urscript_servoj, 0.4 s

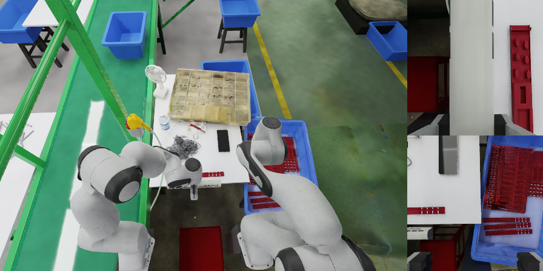R joints 0 -38 1 -159 0 120 46, 326 -305 297, -2 0 -100, -1 -100 0, 78. L joints -6 16 -36 -151 33 161 -117, 273 2 66, 0 1 -100, 100 -1 0, 31. Camera -92 -24 1217, 51 -3 -86, -5 -100 1
servoj([0.0044, -0.6665, 0.0174, -2.7754, 0.0062, 2.0947, 0.8053]) # right
rq_move(0) # right
servoj([-0.0967, 0.2800, -0.6344, -2.6432, 0.5684, 2.8174, -2.0352]) # left
rq_move(152) # left

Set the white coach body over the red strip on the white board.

servoj([-0.1343, 0.3388, -0.5884, -2.5988, 0.6051, 2.8205, -2.0729]) # left
rq_move(184) # left
